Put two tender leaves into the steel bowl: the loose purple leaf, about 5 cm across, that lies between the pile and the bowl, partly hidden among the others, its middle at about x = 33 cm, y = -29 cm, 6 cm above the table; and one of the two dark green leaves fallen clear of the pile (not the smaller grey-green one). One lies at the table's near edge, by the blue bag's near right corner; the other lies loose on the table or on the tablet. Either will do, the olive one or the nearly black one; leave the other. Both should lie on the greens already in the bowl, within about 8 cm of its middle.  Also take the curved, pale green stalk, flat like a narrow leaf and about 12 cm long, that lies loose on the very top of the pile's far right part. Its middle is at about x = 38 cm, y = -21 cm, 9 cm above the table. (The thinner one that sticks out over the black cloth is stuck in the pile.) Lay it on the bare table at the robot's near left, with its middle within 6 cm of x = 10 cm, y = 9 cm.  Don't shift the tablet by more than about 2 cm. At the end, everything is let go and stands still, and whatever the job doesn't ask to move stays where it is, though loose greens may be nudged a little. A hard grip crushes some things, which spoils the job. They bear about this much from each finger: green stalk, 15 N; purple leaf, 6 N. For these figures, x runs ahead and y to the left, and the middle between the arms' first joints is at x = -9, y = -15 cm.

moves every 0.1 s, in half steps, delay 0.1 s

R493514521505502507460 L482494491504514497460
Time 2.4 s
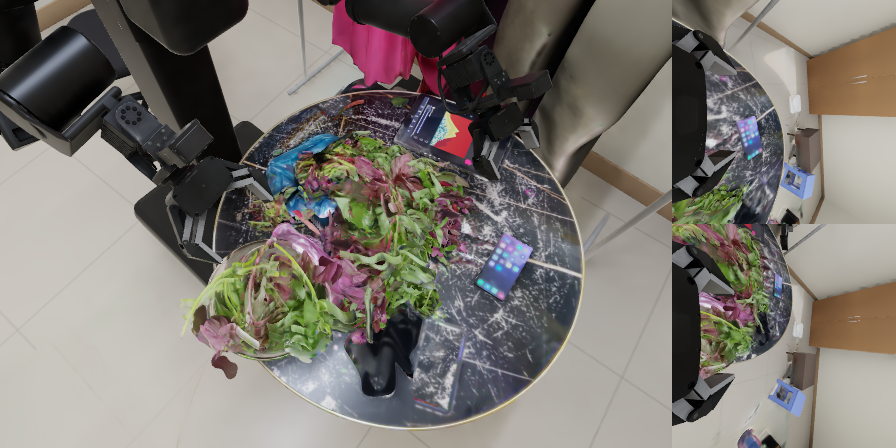C563 R475640313568559456446498416107e379633377 L590672364552558437423499436107e504636457

R486526545510504515460 L464488479507530493460
R488526554514502514460 L460482476511536490460
R490524554514502514476 L460482478511536490460e552478539
R481530551515504520489e479494442 L462480475511536490465e556476534
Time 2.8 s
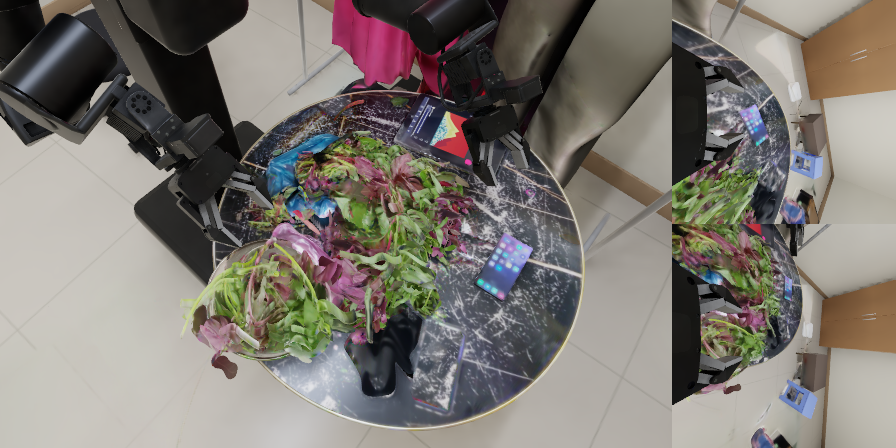C563 R473645322562567459445500416064e381634379 L583670360540560431412504453060e508634462

R475534548516506524500e482494432 L462482477510536488477
R470534555518506526500e492498449 L460482474508536489491
R465538562520506527500e488494461 L460486476511536490500
R466540568520506527500e479490467 L462488475511536490500
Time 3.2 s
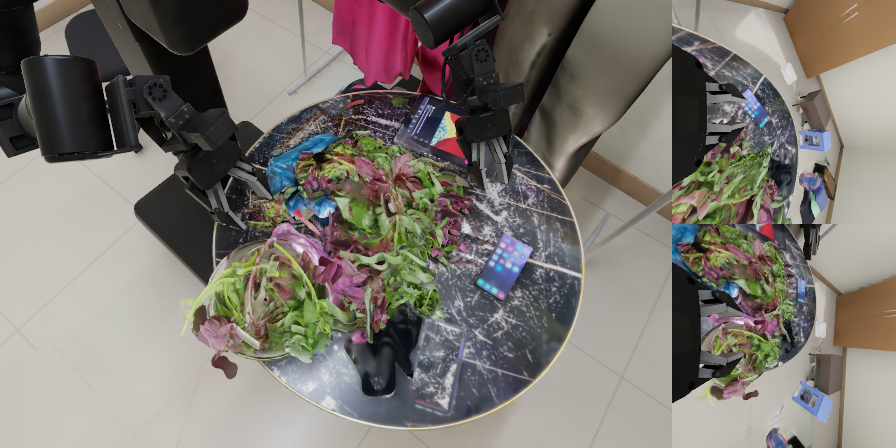C563 R471650331553576463443500418057e378633374 L574668355525563426403513478032e518630467

R470544569520504525500 L462486473508536489500
R478542566517500522500 L462490475509536491500
R483536561517502518500e447462417 L462496477511536490500
R481536560515500518500e442442369 L464496477511534490500
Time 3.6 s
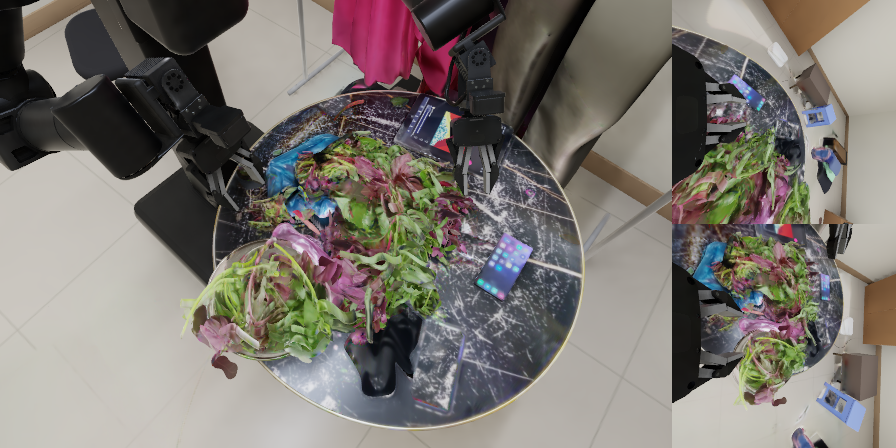C563 R466658345538589473438503422057e373629363 L564666349507567427402520508032e527624466

R476536556511498521500 L462496475509534491500
R480532556511498519500 L464496475509536491500
R480532556511498519500 L464498477511536490500
R480532554511498519500e549444379 L466496477510534488500
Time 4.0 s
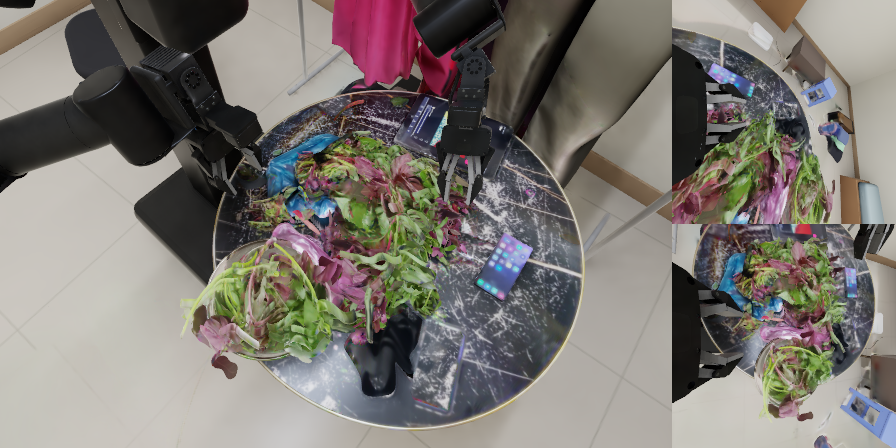C563 R462664355527594481436503423057e369619341 L556666345494572431408523531032e532620463

R479532550511498519500 L462496475509536491500
R483530547511500519500 L462498473509536491500
R485530547511502517500e567482447 L464498473509534491500
R486532543509500517500 L460496474509534491500
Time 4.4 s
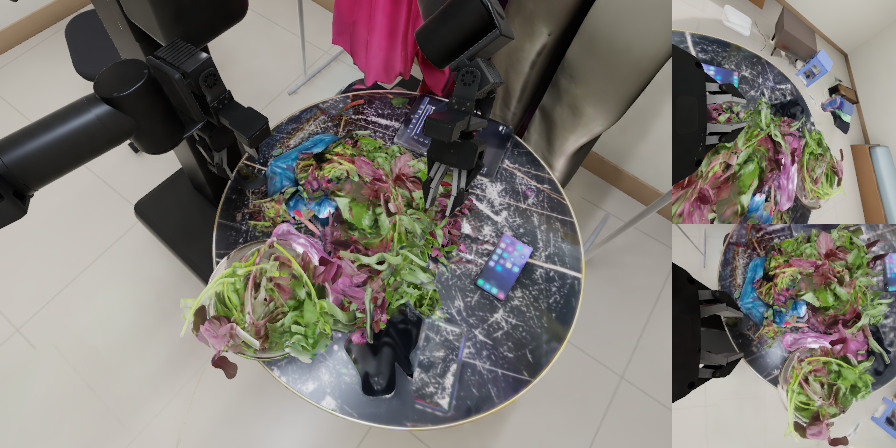C563 R458671367514599490435502424057e380612323 L547667341482577439421525555032e537616457

R487534546513500516500 L462496473509536491500
R488536542510502515500 L462496473509536491500
R486540543510502513500 L464496473509534491500
R488548538505500507500 L462496473509536491500
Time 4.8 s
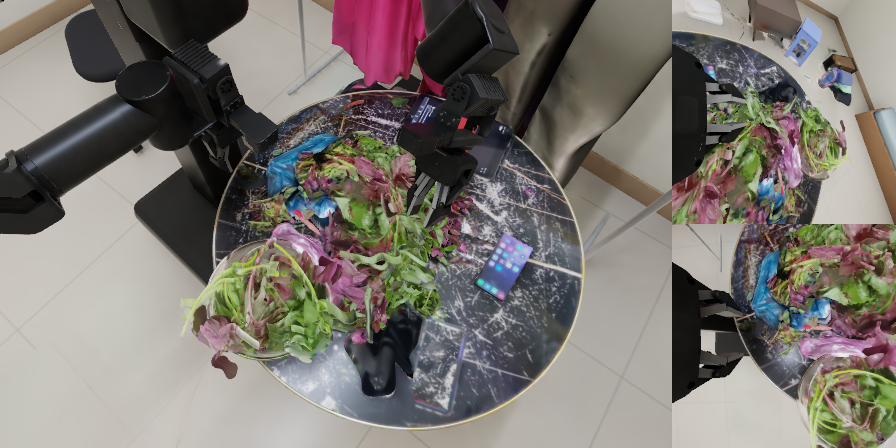C563 R455678376503600498434500425057e388613321 L539667336472582450439525575032e539612448

R489554534 L464498475509536491500
R487558532503500504500 L468502476509534491500
R486558528e512516512 L470504478509532493500
R491538518e514506502 L481502485505520495500
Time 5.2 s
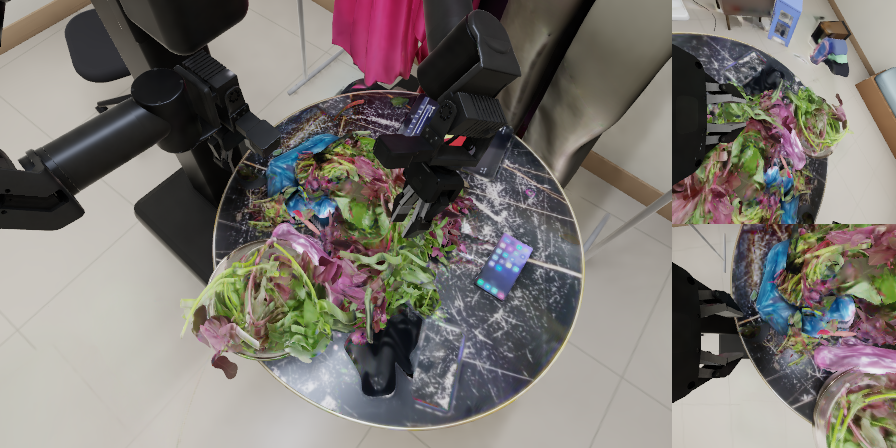C563 R453688383500600500434501425057e390618325 L531667332466587464462522590032e539608438

R495524509 L483510484502506498500
R501520504 L480520487
R499518504 L476522487
R497516507 L480520491
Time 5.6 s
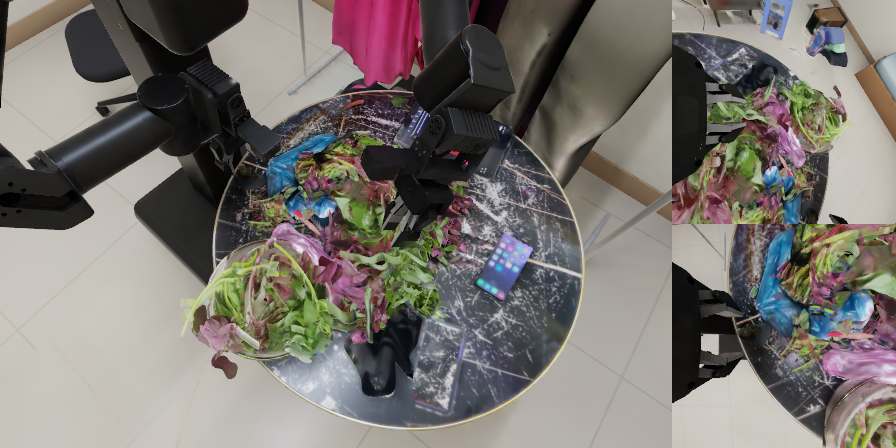C563 R452694385500600500434500425057e391619326 L527670329465588467467522592032e537607432

R497514507 L485518492
R497512505 L487514494
R499510504e511498494 L489512494
R499508504e515498494 L489510494
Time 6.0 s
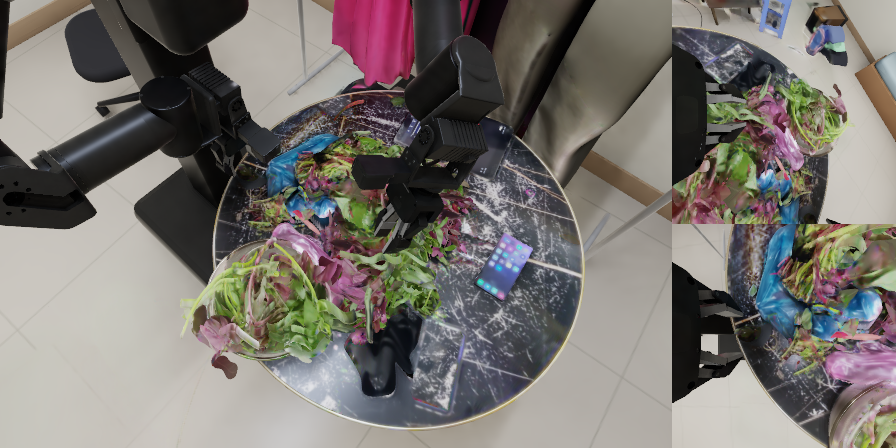C563 R452696386500600500434500425057e392620327 L524672327465588467467521592032e535608430

R500508502 L489510496
R500508502 L489512496
R500506502 L493510497
L496504499e506492497
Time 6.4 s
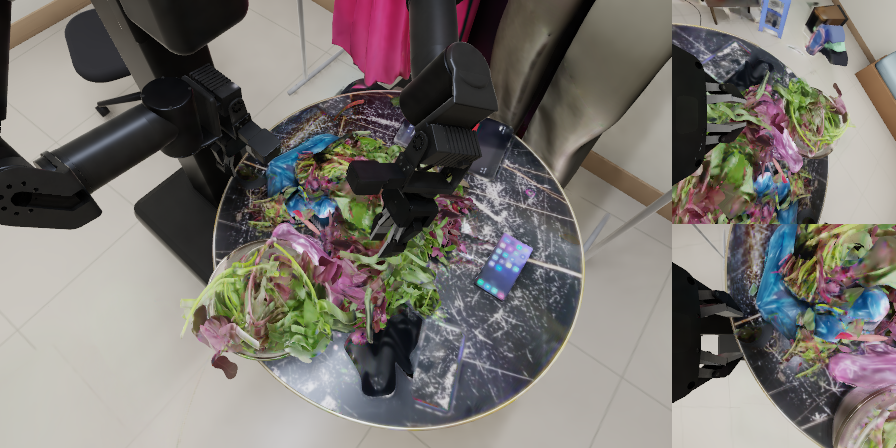C563 R452698386500600500434500425057e393620326 L522674326465588467467521592032e534609429

Le506492499
L504500501
L502498500
hold
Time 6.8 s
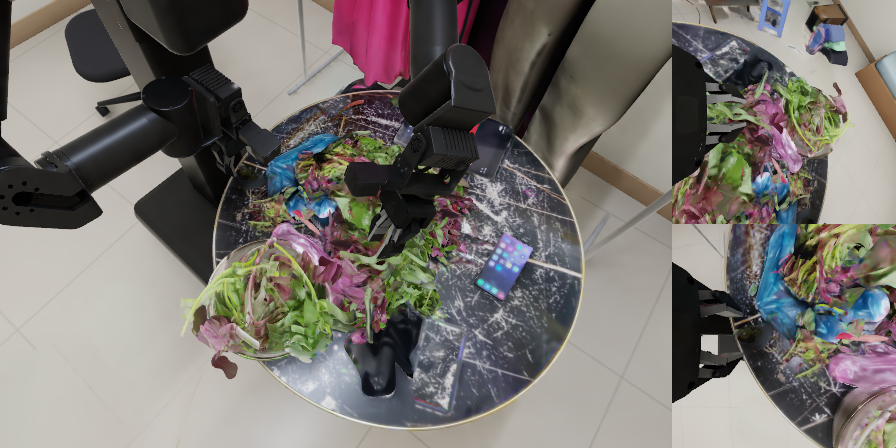C563 R452698386500600500434500425057e393620326 L522675326465588467467521592032e534608429

hold
hold
R500506498 L500506498500496500500
R500510498 L497510496500490500500
R498510498 L493512497500490500500
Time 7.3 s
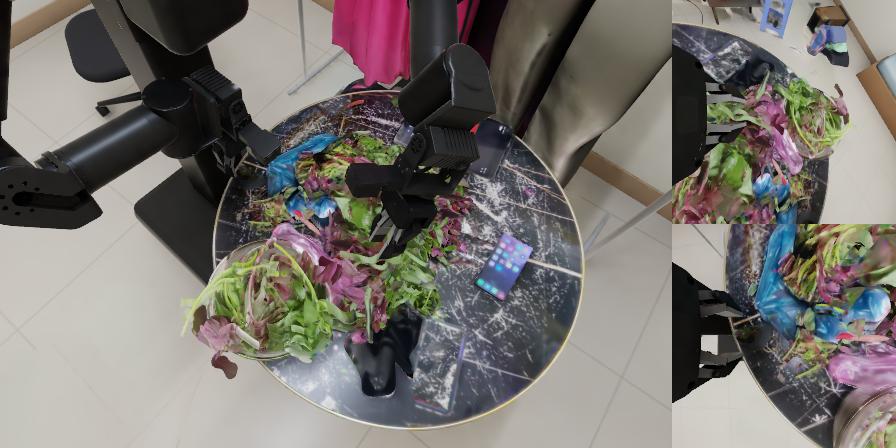C563 R452699386500600500434500425057e393620326 L522675326466588467465521591032e534608429

R498510500 L490512498500492500500
R498512500 L491512495500492500500
R498512500 L491510495498492500500
R498512500 L493510497
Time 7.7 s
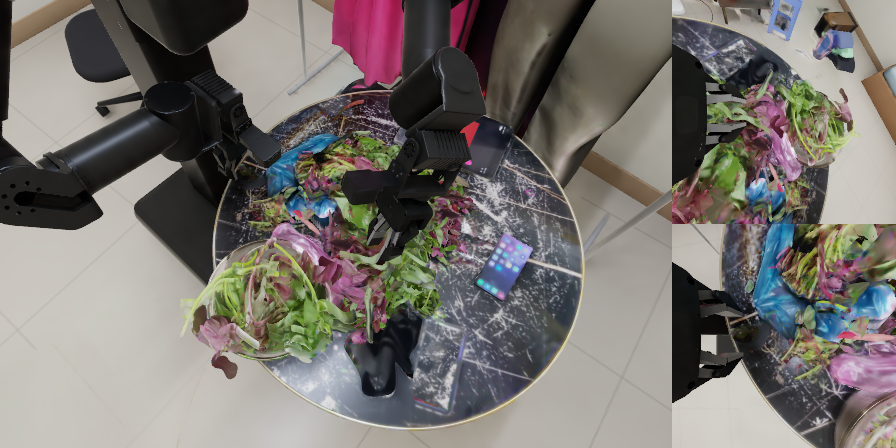C563 R452701386500600500434500425057e394620327 L521678325469588464458522588032e533610429

R498514500e511498494 L496514501
R498510500e513496494 L498512500
R500508498 L498512500e503494495
R500508498 L498512498e503492493
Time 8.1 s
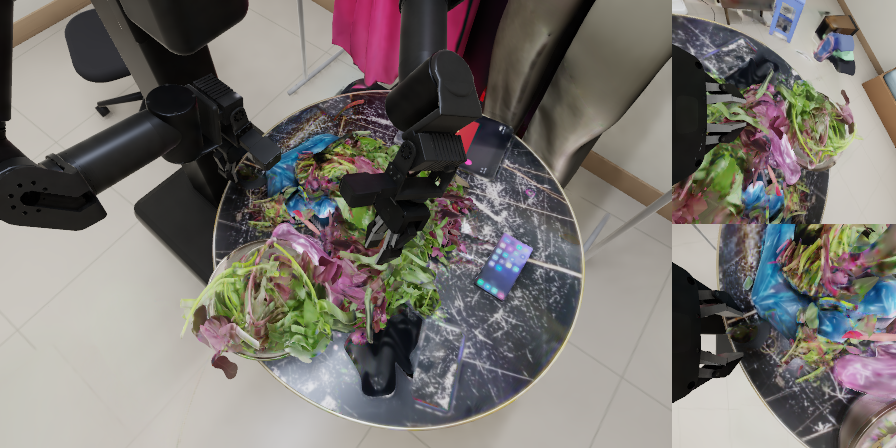C563 R451703386500600500434500425057e395620326 L520679325469588463458522588032e532611429

R500510500 L504512499
R500510500 L502510500
R500510500 L498510500
R500512500 L498512500
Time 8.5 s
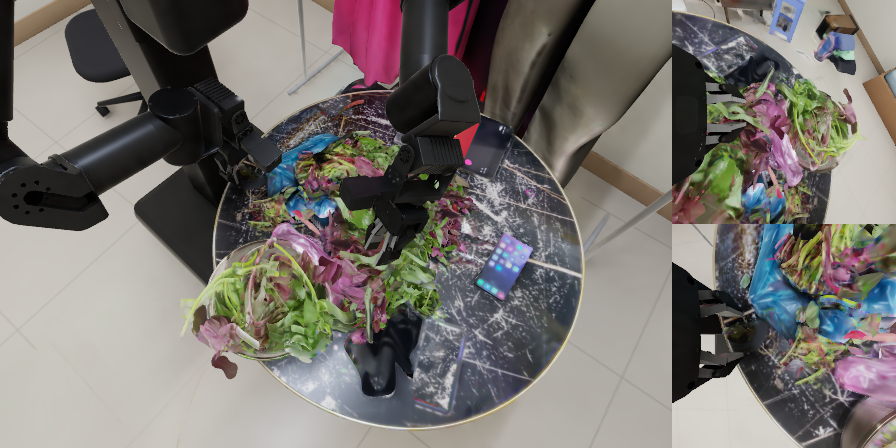C563 R452705386500600500434500425057e396620327 L521681325470588464458522588032e533610429

R498512500 L498516500
R498512500 L498516500
R498512500 L498514500
R498510502e512500496 L498514500
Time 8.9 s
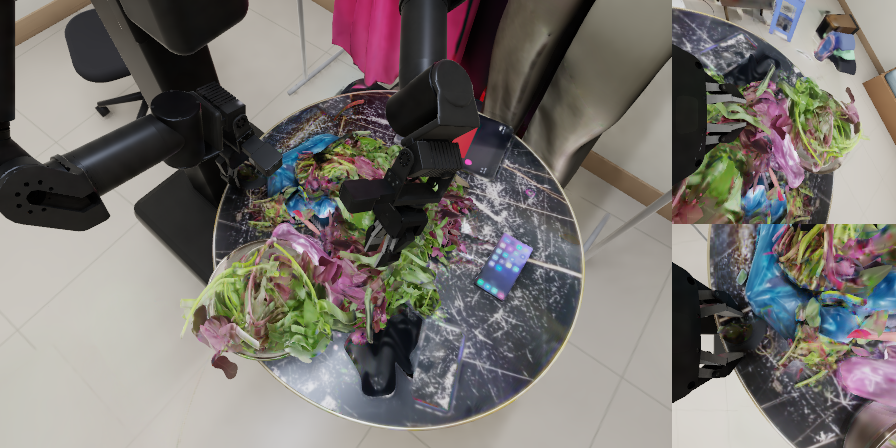C563 R452707386500600500434500425057e396621327 L521684325469588463458522588032e532611428

R498510502e512498496 L496514499
R500500500 L500500500
R500500500 L500500500
R500498500
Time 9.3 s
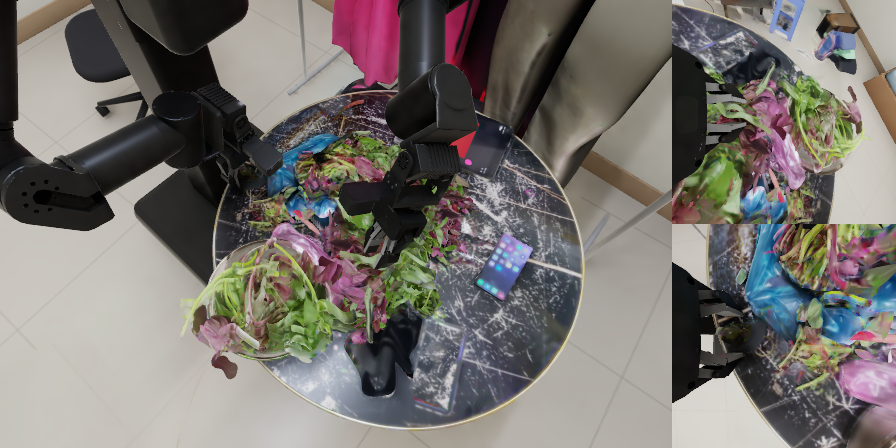C563 R452708386500600500434500425058e397621327 L521685325469588464458522588032e531611428

R500496500
hold
hold
hold
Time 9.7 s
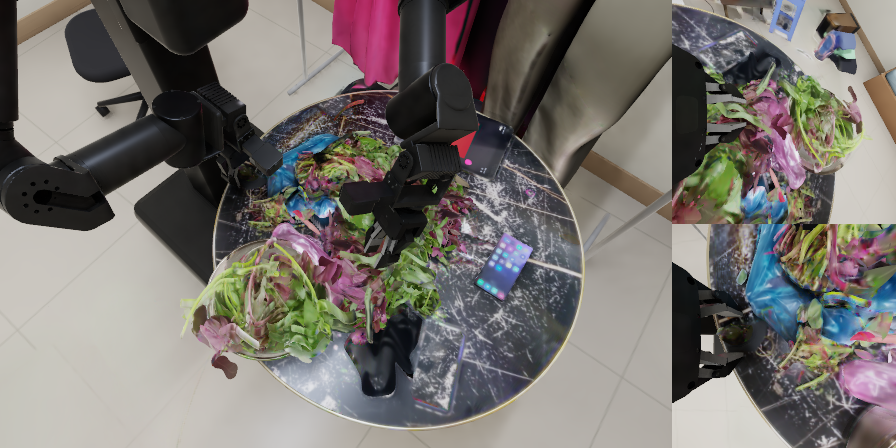C563 R452708386500600500434500425057e398621327 L521685325469588464458522588032e531611428

hold
R500496498500500500473 L498500498500500500477
R500494500500500500473 L498500498500500500477
R500496500500500500482 L498500500500500500486
R500498498500500500495
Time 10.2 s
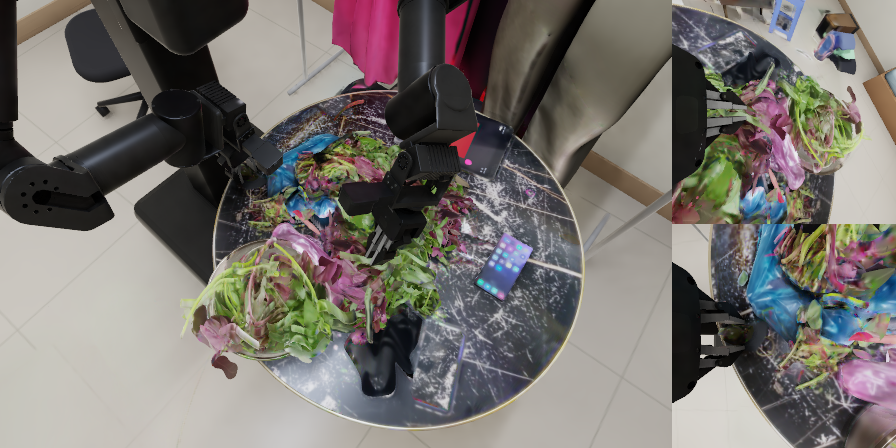C563 R452707386500600500434500425034e397620326 L521685325469588464458522588011e531611428

hold
hold
R502458488 L500458500
R505416477 L500416500
R511438482 L501432494
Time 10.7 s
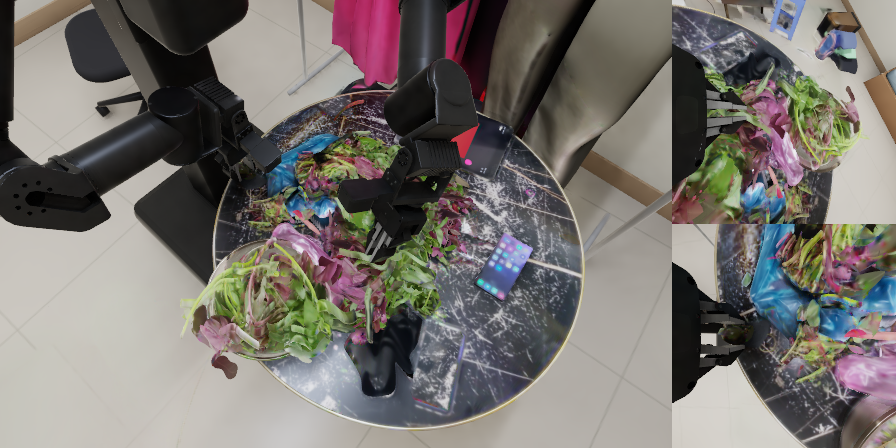C563 R451702385499600500434500425033e397619325 L520681326469588464458521588011e532610429

R509480493 L501474496
hold
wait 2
R503474481500492500495 L498494529
R505450467500482500506 L500486557
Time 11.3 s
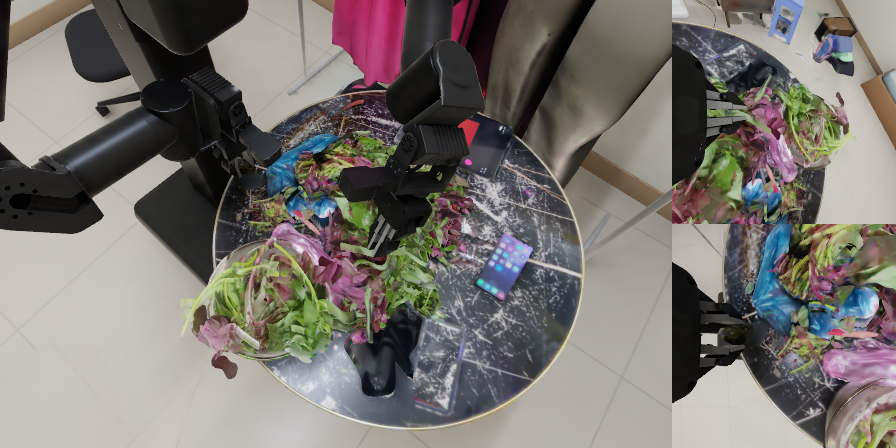C563 R452696383499600501435500424033e396616322 L521674326470588463458522588011e535609431

R514438455498480498500 L503486570
R517444449498480498500 L501490573500496502500
R518450443499478496500 L501496575502492502500
R518456443499480496500 L501498571502492502500
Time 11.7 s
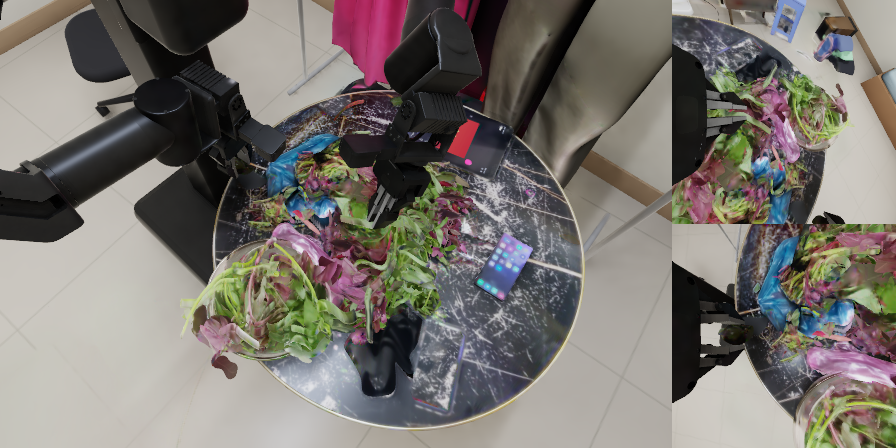C563 R453685375499600501447500415033e396608315 L521672339470588463456521587011e540610444

R516470445498478498500 L499500571503490504500
R517484449498476498500e516454471 L501502573505486503500
R515490449498478498500e517458475 L501504571505486503500
R514494443498476498500 L498506569503486506500
